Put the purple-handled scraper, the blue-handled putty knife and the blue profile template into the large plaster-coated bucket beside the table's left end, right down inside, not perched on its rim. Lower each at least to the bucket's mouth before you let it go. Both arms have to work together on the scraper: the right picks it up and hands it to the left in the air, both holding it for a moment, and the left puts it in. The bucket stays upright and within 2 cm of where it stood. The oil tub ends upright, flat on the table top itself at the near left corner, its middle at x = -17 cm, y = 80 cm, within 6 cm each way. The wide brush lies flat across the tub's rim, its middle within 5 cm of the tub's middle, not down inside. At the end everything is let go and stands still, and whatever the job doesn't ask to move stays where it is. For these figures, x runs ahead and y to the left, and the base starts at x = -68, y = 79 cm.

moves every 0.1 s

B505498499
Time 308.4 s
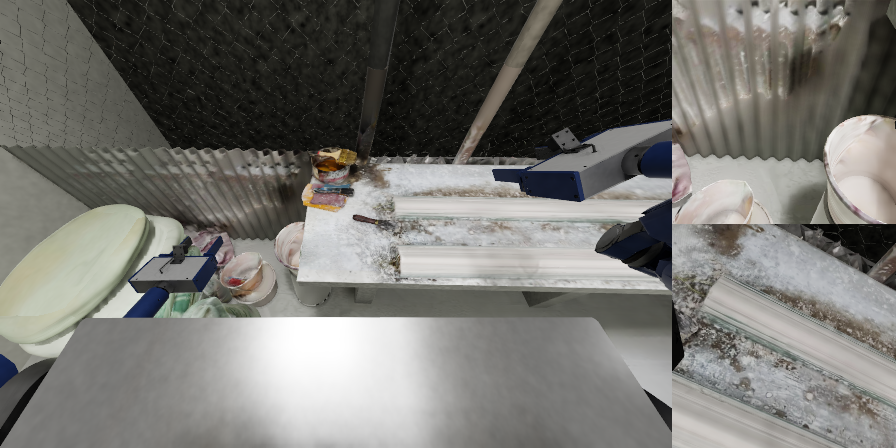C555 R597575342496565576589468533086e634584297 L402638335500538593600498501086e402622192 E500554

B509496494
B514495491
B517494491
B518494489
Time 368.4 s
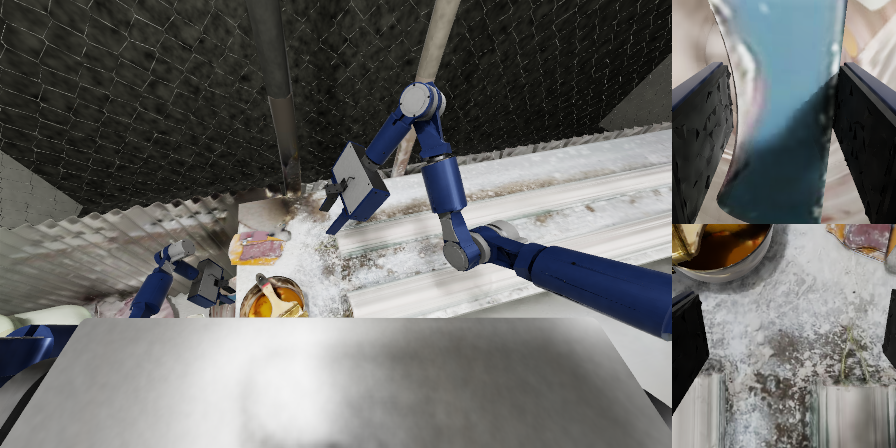C554 R493609330452587487475500597066e563590299 L393723317533594490519483403037e394627263 E500554

L534552468502497496490e523509482
L528542470502498497490e519507484
L522531475502499498490e514504488
L513518486e508502493
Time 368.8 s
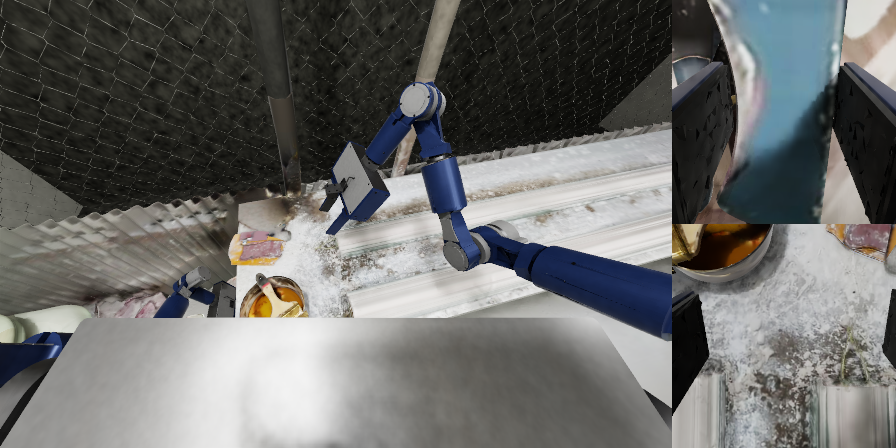C554 R493609330452587487475500597066e563590299 L406742304538592494521485403037e403630256 E500554

L505506494e503500499
hold
hold
hold
hold
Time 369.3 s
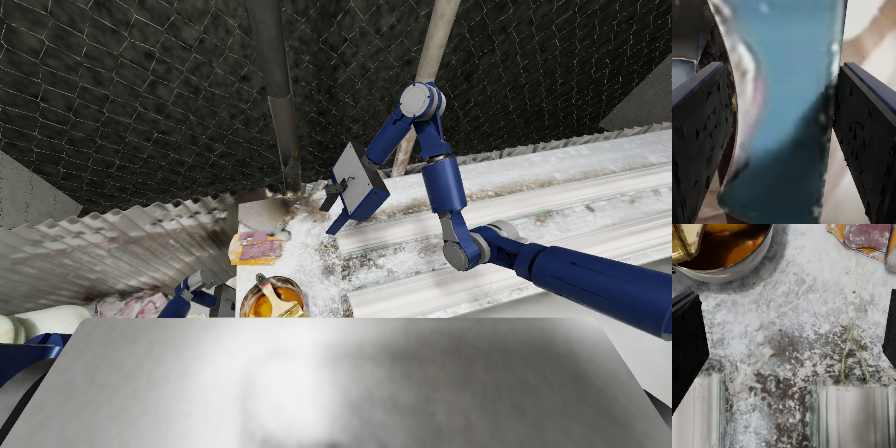C554 R493609330452587487475500597066e563590299 L407744302538592494522485404037e404630255 E500554

L500500500500499499524
L500500500500499499524
L500500500500500500509
hold
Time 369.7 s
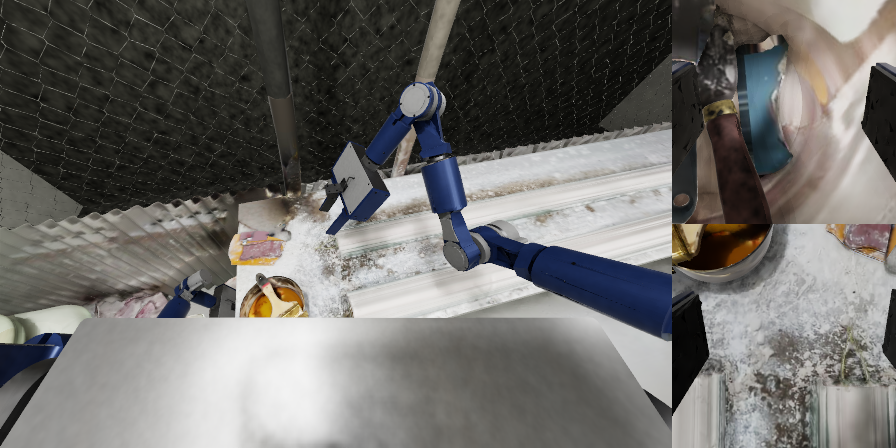C554 R493609330452587487475500597066e563590299 L407744302539592494522485404060e404630255 E500554

hold
hold
L492482501
L484464502
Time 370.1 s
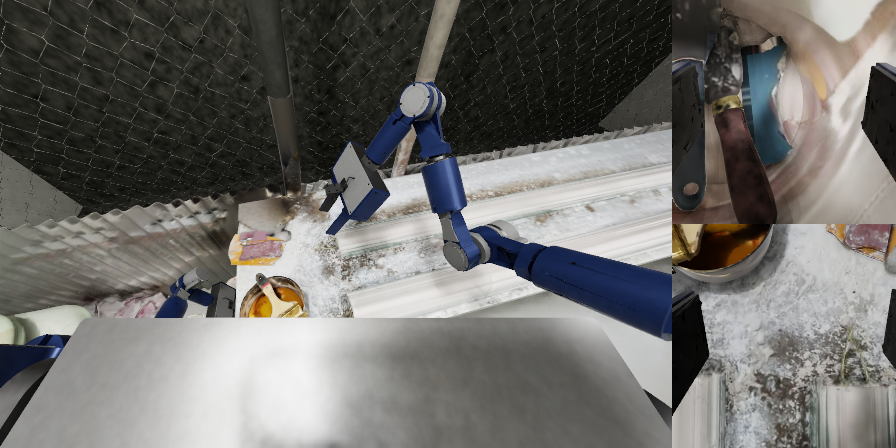C554 R493609330452587487475500597066e563590299 L404738304539592495522485403060e404631253 E500554

L481460500
L481460500
L482460501
L481460501
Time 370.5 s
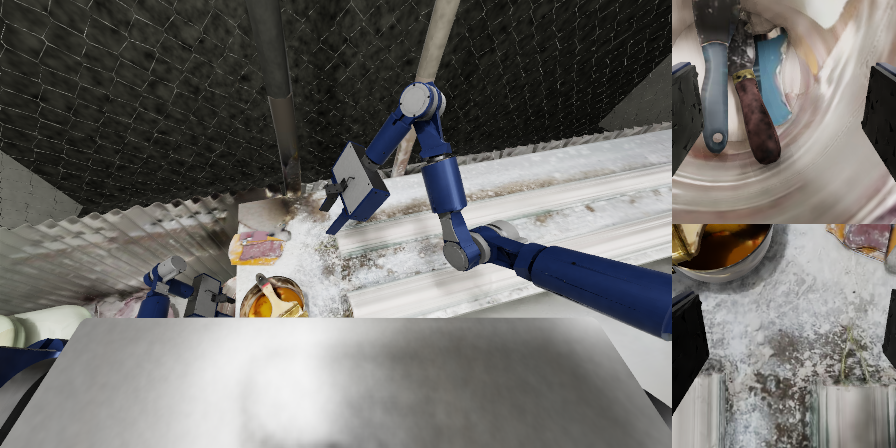C554 R493609330452587487475500597066e563590299 L396720304539592495522485403060e403631250 E500554

L481461501
L481460501
L490477501
L498496501
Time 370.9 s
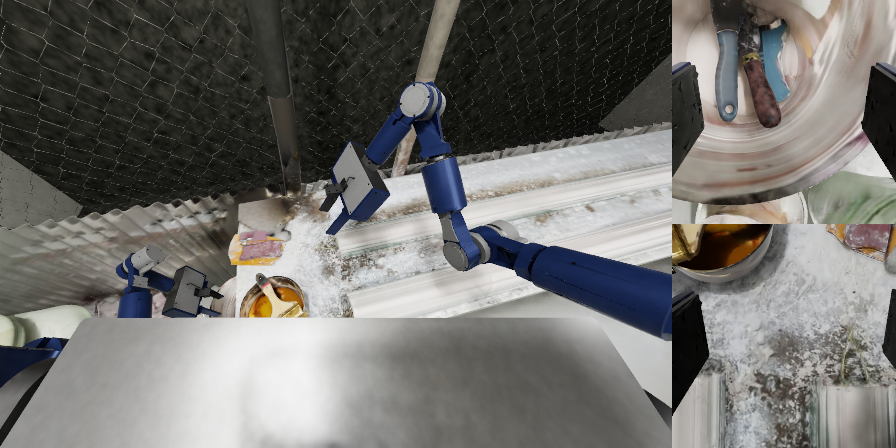C554 R493609330452587487475500597066e563590299 L390708305538592495522485404060e401631251 E500554

hold
hold
hold
hold
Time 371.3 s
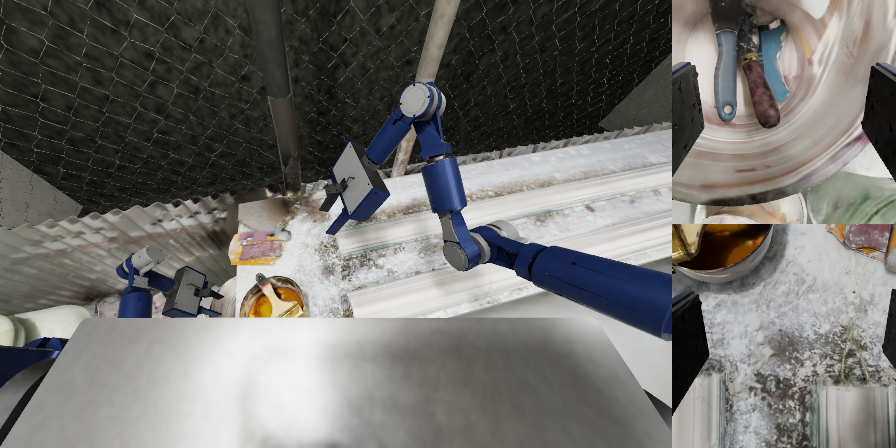C554 R493609330452587487475500597066e563590299 L390708304538592495522485404060e401631251 E500554

hold
hold
hold
hold
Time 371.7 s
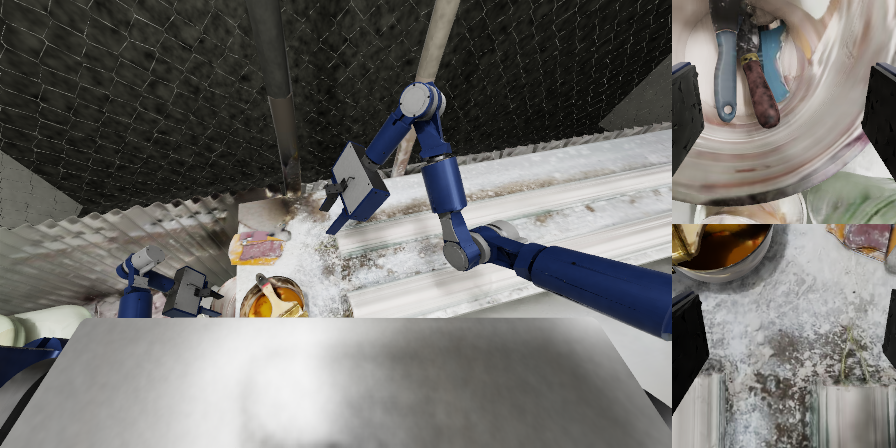C554 R493609330452587487475500597066e563590299 L390708304538592495522485404060e401631251 E500554

hold
hold
hold
hold
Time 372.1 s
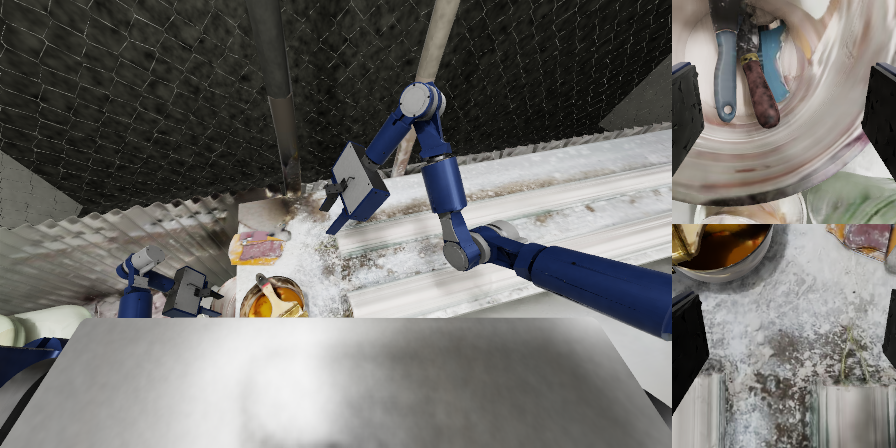C554 R493609330452587487475500597066e563590299 L390708304538592495522485404060e401631251 E500554

done
